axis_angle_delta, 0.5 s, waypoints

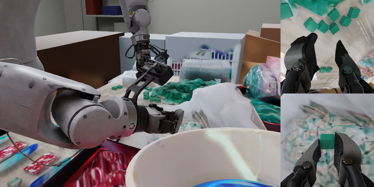R 557 -97 102, 56 78 -29, 80 -59 -4, 18. L 368 305 73, 25 -38 -89, 64 -63 44, 23. Camera 627 -610 352, -28 90 -34, 96 30 -1

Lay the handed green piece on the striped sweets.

right position: 1.0 -0.1 -3.2; rotation: -0.60 0.59 -0.54 17.5; gripper: 0.0
left position: 0.0 -0.1 -2.7; rotation: 0.38 0.48 0.79 19.2; gripper: 2.3
